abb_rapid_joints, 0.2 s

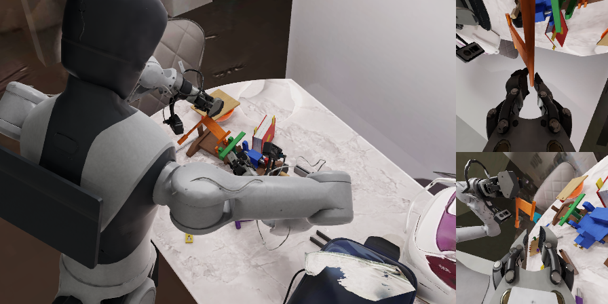R joints 2 -36 -54 -100 9 -41 -46, 386 -109 188, 50 87 5, 57 -28 -77, 22. L joints 46 -65 -51 -110 -148 -17 64, 467 -8 271, 45 -64 -62, 60 73 -32, 8. Camera -613 -669 1398, 60 35 -72, 50 -87 0
T_ROB_R: MoveAbsJ [1.6,-35.9,-53.5,-99.7,8.9,-40.7,-45.8], vmax, fine, tool0;
T_ROB_R: g_MoveTo 22.4;
T_ROB_L: MoveAbsJ [46.2,-65.1,-51.4,-109.9,-148.3,-17.0,63.6], vmax, fine, tool0;
T_ROB_L: g_MoveTo 7.8;

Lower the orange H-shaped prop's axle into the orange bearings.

T_ROB_R: g_MoveTo 23.3;
T_ROB_L: MoveAbsJ [38.3,-68.6,-46.5,-105.0,-142.3,-23.9,69.6], vmax, fine, tool0;
T_ROB_L: g_MoveTo 0.0;
